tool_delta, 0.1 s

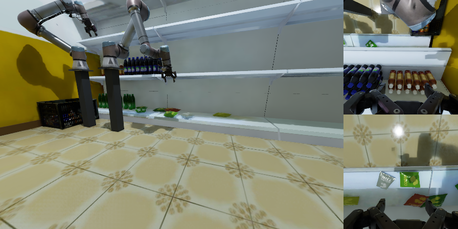R -17 -26 1291, 15 91 38, -92 -1 39, 87. L -937 -572 1696, 15 88 44, -94 -1 35, 88. Camera -608, 0 23 97, 100 0 0

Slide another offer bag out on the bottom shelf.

R505499522501501502501 L500500500500500500501
